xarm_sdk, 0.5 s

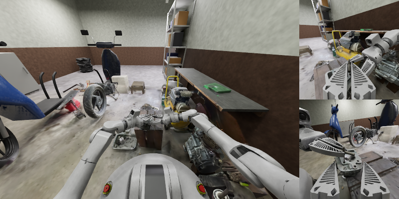R 570 8 101, 26 88 -40, 93 -35 -15, 103. L 557 27 156, 67 -64 -36, -69 -72 1, 12. Base. Camera 37 26 663, 84 0 -54, 0 -100 0
right.set_servo_cartesian([569.7, 7.7, 101.0, -159.0, -64.4, 50.4])
right.set_gripper_position(731)
left.set_servo_cartesian([556.8, 26.5, 156.1, 179.1, -68.9, -42.7])
left.set_gripper_position(84)
base.move(0.0, 0.0, 0.0)

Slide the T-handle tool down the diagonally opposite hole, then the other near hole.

right.set_servo_cartesian([569.5, 7.7, 100.7, -158.9, -64.4, 50.3])
right.set_gripper_position(850)
left.set_servo_cartesian([556.8, 26.2, 155.8, 179.3, -68.9, -42.9])
left.set_gripper_position(281)
base.move(-0.2, 0.1, 0.0)
